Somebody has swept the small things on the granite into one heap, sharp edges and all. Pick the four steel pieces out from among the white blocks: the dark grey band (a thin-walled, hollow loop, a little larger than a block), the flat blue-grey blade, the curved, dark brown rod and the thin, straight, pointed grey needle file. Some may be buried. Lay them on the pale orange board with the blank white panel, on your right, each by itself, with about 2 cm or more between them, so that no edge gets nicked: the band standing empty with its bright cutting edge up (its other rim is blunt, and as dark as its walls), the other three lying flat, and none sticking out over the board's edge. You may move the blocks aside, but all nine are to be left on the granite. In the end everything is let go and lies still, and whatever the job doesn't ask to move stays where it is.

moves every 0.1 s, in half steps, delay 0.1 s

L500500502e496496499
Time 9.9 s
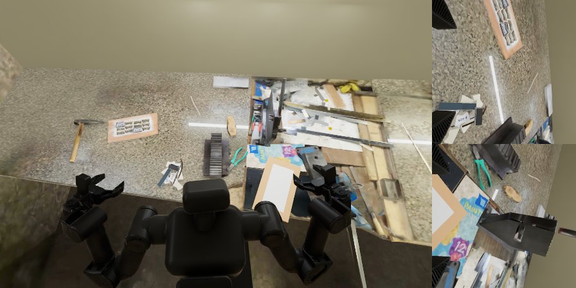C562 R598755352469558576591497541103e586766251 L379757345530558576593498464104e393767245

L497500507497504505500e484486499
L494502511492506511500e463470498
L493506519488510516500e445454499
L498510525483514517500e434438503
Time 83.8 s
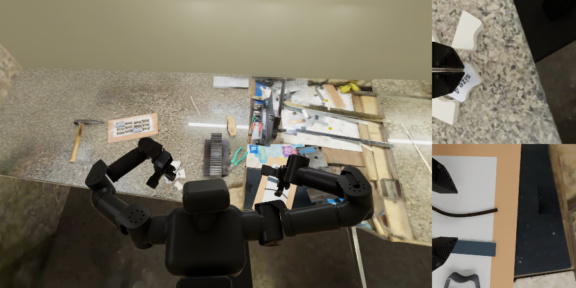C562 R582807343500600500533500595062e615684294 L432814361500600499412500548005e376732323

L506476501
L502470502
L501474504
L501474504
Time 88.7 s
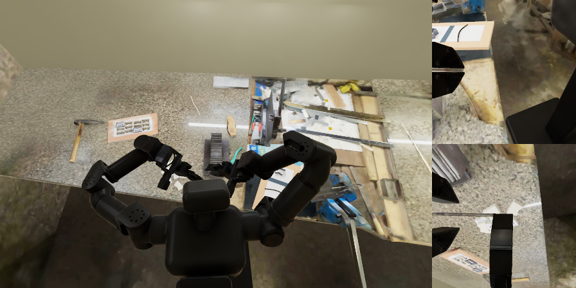C562 R487774358431566529438425524029e579660325 L481773340562575475431567529005e375732321

R500500500500500500477
R500500500500500500489
hold
hold
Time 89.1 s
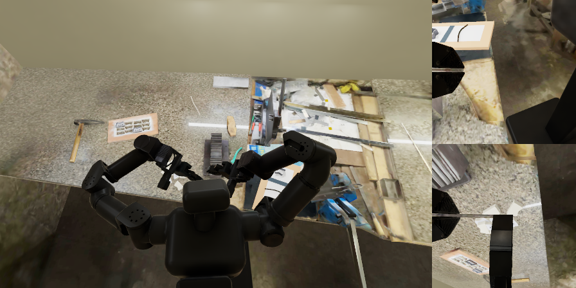C562 R487774358431567529438425524003e579660325 L481773340562575475431567529005e375732321

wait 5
L500500500498500500540
L500500500500500500540
L500500500500500500540
L500498498500500500533
L500498498500500500521
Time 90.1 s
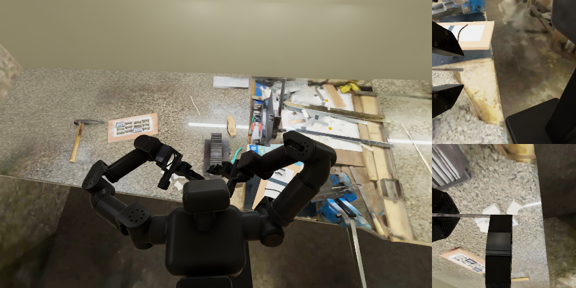C562 R487774358431566529438425524003e579660325 L481773340562575475431567529045e375732321

L500500498500500500512
L500500500500500500505
hold
hold
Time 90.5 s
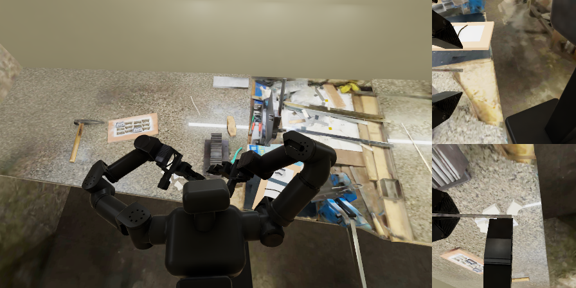C562 R487774358431566529438425524003e579660325 L481773339562574475431567529061e375732321

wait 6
R515510504496506499498e502500500
R553534514487522492498e506502497
R607564523475542484498e511502494
R657588519464560478498e516502489
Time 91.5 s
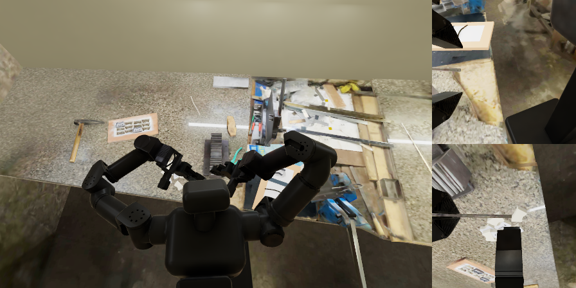C562 R494779360437571531439430536003e580660325 L481773339562574475431567529062e375732321

R697600502457574475498e520502485
R722600471451584474498e523502482
R733592437449590474498e525502478
R724576408449592476498e527502477
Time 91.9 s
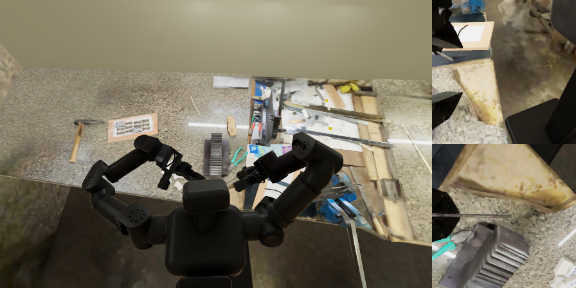C562 R534799357469590530462460583003e583660322 L481773339562574475431567529062e375732321

R700558386452590480498e524500476
R667540379459584483498e522500476
R629524385467572485498e519500479
R592512406476556490498e514498484
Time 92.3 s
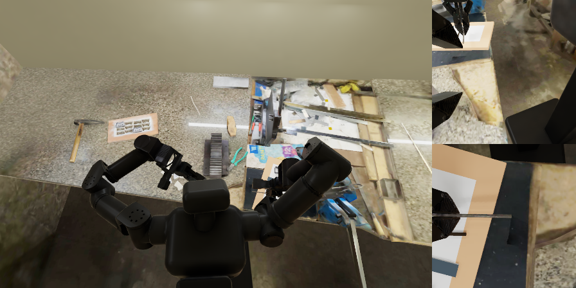C562 R571810334495600509518492598003e588661318 L481773339562574475431567529062e375732321

R553506443487534494498e508498489
R523502478496512499498e503500495
R505500495
hold
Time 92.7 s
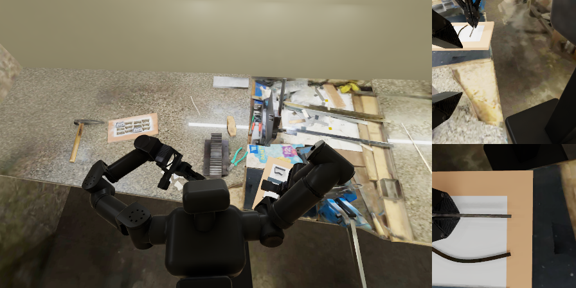C562 R581811324499600500537500593003e589660316 L481773339562574475431567529062e375732321

hold
hold
R500506502
R500510502
R500516500
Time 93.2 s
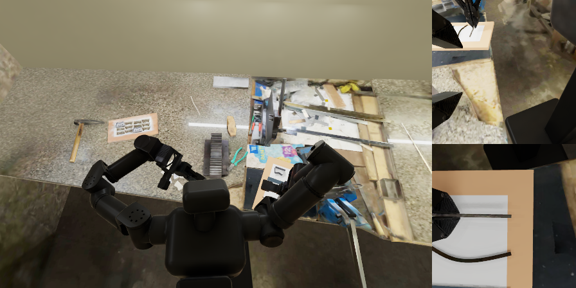C562 R581811324499600501537500593003e590661317 L481773339562574475431567529062e375732321

R500520500
R498516500
R498510498
R498506500498500500514
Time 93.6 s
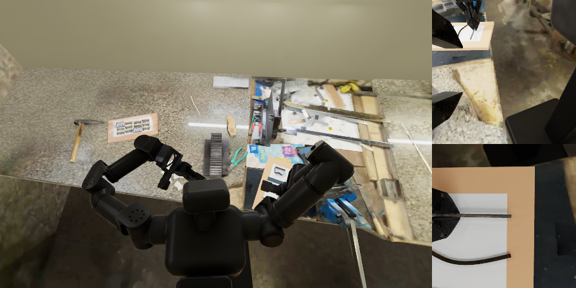C562 R581814324499600501537500593003e591664318 L481773339562574475431567529062e375732321

R500504500498500500514
R500502500500500500512
R500500498500500500505
hold
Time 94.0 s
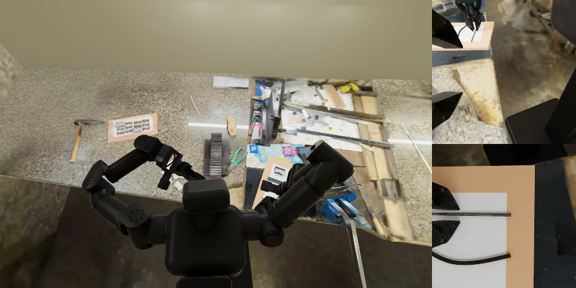C562 R581815325499600500537500593015e591664319 L481773339562574475431567529062e375732321

hold
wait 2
R500488500
R500476500
R501482504
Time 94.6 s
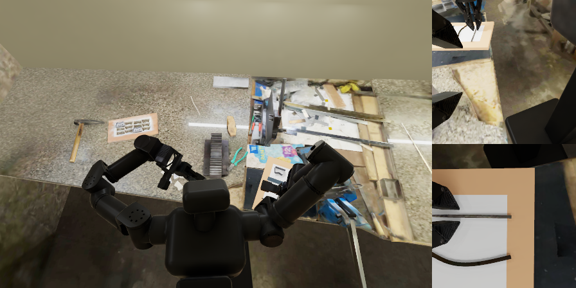C562 R581813324499600500537501593016e591663318 L481773339562574475431567529062e375732321

R500482502502500500540
R500476500500500500540
R500470502500500500536
R501468504502500498518
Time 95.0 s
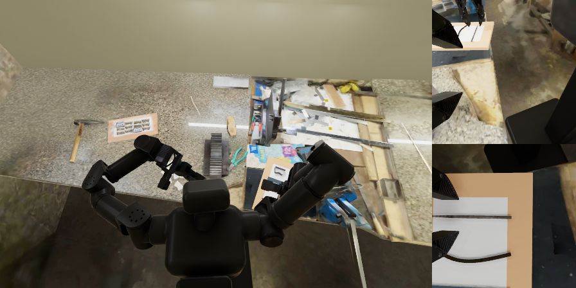C562 R581809324499600499537501593049e588659315 L481773339562574475431567529062e375732321

R501480504502500498508
R501482504
R500476502
R500470502
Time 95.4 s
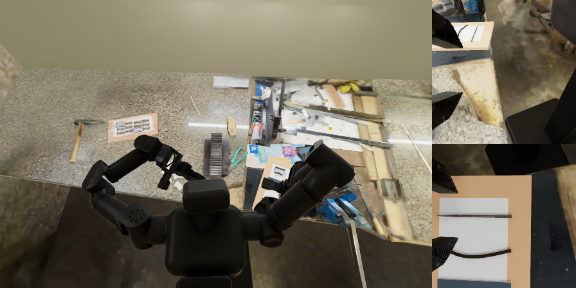C562 R581804324500600500537500593062e585654312 L481773339562574475431567529062e375732321

R500468502
R501480504
R501492504
hold
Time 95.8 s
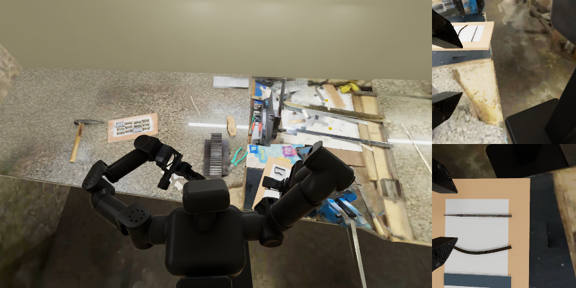C562 R581800324500600500537500593062e582650308 L481773339562574475431567529062e375732321

hold
hold
hold
hold
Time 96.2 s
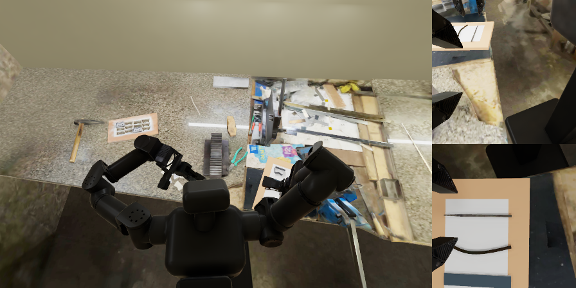C562 R581800324500600500537500593062e582650308 L481773339562574475431567529062e375732321

hold
hold
hold
hold
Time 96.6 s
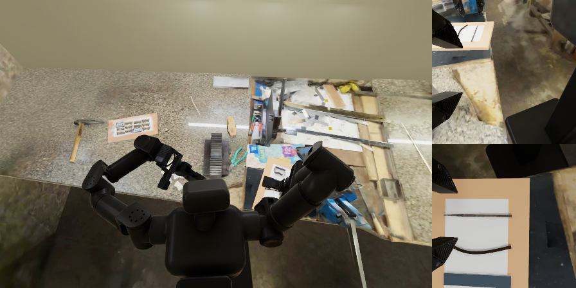C562 R581800324500600500537500593062e582650308 L481773339562574475431567529062e375732321

hold
hold
hold
hold
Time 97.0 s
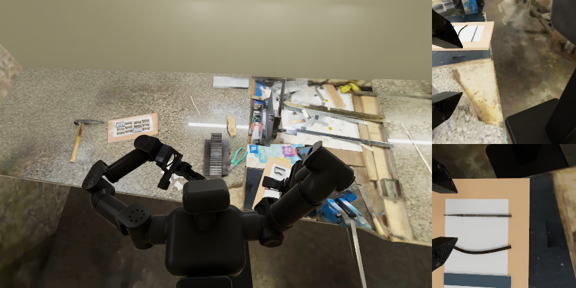C562 R581800324500600500537500593062e582650308 L481773339562574475431567529062e375732321

done
